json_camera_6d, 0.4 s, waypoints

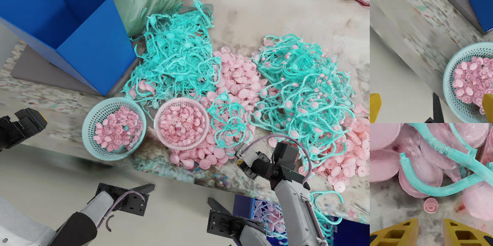R 237 149 708, -30 -8 95, 67 -73 15, 21. L -434 22 455, -24 -13 96, 83 -53 14, 94. Camera 752, 0 -28 -96
{"right": {"position": [0.237, 0.149, 0.708], "rotation": [-0.683, -0.679, -0.271, 0.666, -0.730, 0.151], "gripper": 0.021}, "left": {"position": [-0.434, 0.022, 0.455], "rotation": [-0.494, -0.837, -0.236, 0.834, -0.533, 0.142], "gripper": 0.094}}

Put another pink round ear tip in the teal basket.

{"right": {"position": [0.225, 0.147, 0.716], "rotation": [-0.638, -0.691, -0.340, 0.665, -0.717, 0.211], "gripper": 0.021}, "left": {"position": [-0.434, 0.022, 0.455], "rotation": [-0.493, -0.837, -0.236, 0.835, -0.532, 0.142], "gripper": 0.094}}
